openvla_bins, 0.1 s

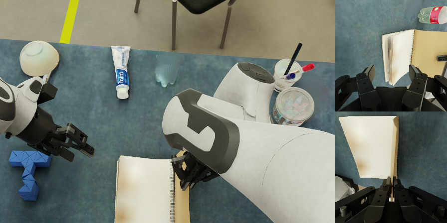R 45 160 883, -32 69 65, 94 15 30, 3. L -202 95 896, 59 53 62, 79 -22 -56, 60. Camera 1008, 0 -41 -91

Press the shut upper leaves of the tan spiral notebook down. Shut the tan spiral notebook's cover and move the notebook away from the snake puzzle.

128 128 128 128 128 128 0 128 128 128 128 128 128 179
